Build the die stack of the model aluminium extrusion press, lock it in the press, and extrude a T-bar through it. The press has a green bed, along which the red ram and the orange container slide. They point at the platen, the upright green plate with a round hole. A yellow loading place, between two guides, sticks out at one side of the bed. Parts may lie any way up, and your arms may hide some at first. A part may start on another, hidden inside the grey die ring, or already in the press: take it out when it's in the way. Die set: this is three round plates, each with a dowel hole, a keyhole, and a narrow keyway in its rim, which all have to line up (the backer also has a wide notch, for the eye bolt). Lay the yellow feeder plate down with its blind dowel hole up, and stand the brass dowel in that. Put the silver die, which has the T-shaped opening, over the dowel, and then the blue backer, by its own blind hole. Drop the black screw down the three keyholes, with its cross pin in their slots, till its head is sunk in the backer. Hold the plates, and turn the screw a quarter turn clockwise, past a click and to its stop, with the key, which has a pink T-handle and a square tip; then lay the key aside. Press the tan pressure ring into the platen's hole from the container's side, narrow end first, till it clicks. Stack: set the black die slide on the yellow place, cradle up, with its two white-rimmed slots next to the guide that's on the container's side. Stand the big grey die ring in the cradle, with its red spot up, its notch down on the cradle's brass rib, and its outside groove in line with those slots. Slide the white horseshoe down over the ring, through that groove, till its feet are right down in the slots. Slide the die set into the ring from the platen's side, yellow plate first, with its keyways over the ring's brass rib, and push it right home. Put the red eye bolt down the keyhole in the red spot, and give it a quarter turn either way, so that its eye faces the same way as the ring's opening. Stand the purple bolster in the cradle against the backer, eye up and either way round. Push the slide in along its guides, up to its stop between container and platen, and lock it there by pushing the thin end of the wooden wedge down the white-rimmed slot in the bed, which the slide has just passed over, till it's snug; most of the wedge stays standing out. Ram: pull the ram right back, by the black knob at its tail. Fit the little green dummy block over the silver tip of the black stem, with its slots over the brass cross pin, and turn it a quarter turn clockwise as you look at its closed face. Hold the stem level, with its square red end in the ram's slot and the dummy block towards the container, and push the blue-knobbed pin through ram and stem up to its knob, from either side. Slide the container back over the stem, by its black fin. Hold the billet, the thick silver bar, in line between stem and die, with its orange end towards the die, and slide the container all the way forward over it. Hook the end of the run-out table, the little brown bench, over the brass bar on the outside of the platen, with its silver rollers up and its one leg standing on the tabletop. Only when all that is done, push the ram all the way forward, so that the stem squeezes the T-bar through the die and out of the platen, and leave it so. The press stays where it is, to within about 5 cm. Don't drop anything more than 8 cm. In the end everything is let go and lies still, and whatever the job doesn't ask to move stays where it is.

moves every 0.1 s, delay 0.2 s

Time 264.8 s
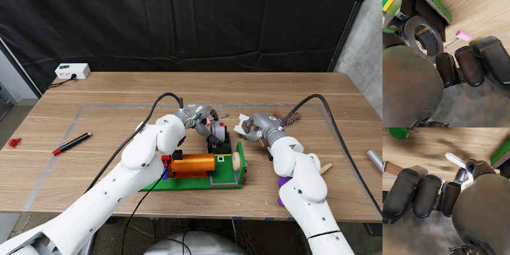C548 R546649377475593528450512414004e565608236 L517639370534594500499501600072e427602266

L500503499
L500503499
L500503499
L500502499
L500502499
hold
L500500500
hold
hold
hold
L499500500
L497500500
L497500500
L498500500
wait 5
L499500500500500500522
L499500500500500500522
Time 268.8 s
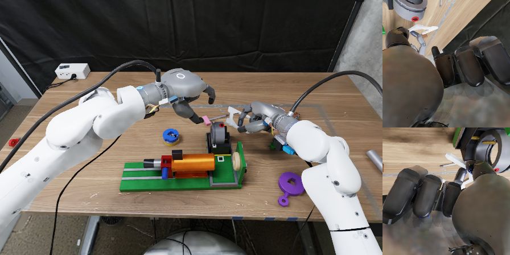C548 R535628368449585513468495405004e570608236 L506603361525592528547463580045e400588268

R480448481496485517499 L480457493519518508492
R478449480496484518499e511495519 L480461495517516508500
R476452480496483519499e511495520 L486476500510508505500
R477459479495483518499 L492491504504501502500
R477471479494484518499 L498500502
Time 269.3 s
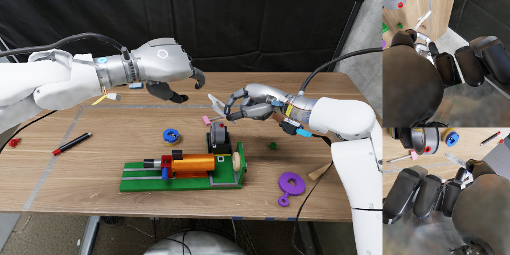C548 R521603356423562486502481402004e573606243 L498582356527583549573449546025e387572271

R476478480494484518499e506496513
R486490490497491511499e510496507
R498503500
R502502501
hold
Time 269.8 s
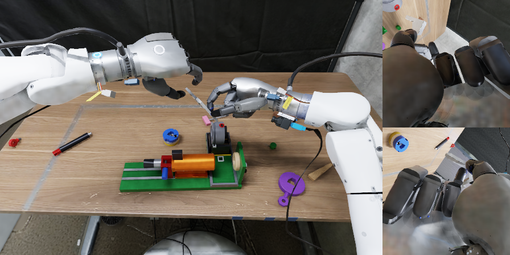C548 R510591347415538463530478407004e575605249 L497581357527582550574449544025e386570272

hold
hold
hold
hold
hold
hold
